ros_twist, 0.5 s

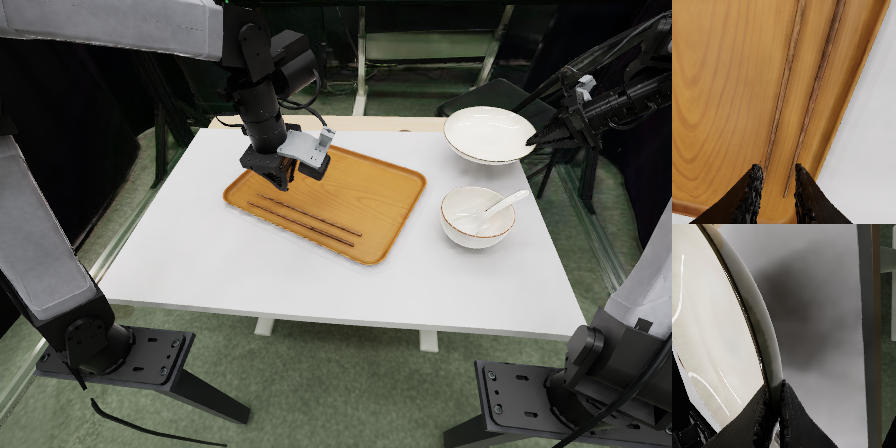R 446 -363 77, 19 68 -71, -19 -69 -70, 7. L 296 106 88, 6 -5 -100, -98 20 -6, 21. Camera -98 -54 465, 62 11 -78, 11 -99 -6

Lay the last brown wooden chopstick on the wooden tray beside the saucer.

right_twist: {linear: {x: 0.000, y: 0.000, z: 0.000}, angular: {x: 0.00, y: 0.00, z: 0.00}}
right_gripper: {position: 0.000}
left_twist: {linear: {x: -0.016, y: 0.149, z: 0.061}, angular: {x: -0.19, y: -0.12, z: 1.17}}
left_gripper: {position: 0.037}
